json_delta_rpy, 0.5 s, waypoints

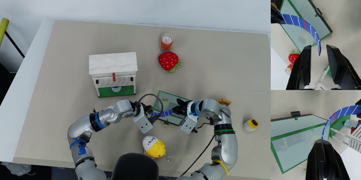R 320 -128 161, 20 59 -78, 15 77 62, 2. L 303 -22 164, 27 -51 -81, -41 70 -58, 24. Camera -34 12 1058, 44 3 -90, 7 -100 1

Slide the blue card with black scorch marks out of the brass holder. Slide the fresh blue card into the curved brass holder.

{"right": {"position": {"x": -1.0, "y": -10.0, "z": 4.4}, "rotation": {"roll": 1.9, "pitch": 3.2, "yaw": -4.3}, "grip": 0.00}, "left": {"position": {"x": -25.3, "y": 17.8, "z": 21.4}, "rotation": {"roll": -2.4, "pitch": 11.5, "yaw": -0.4}, "grip": 0.35}}
